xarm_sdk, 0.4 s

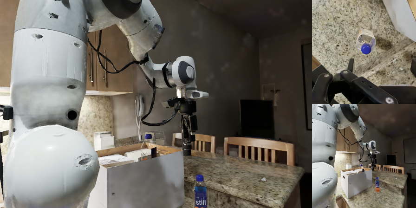R 561 111 324, 1 -1 -100, 62 78 0, 88. Camera -91 -343 460, 71 70 3, 70 -71 -4
arm.set_servo_cartesian([560.5, 110.6, 324.4, -179.8, 0.8, 141.7])
arm.set_gripper_position(850)

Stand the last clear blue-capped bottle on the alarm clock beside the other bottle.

arm.set_servo_cartesian([578.1, 79.0, 279.1, -179.9, -0.2, 143.2])
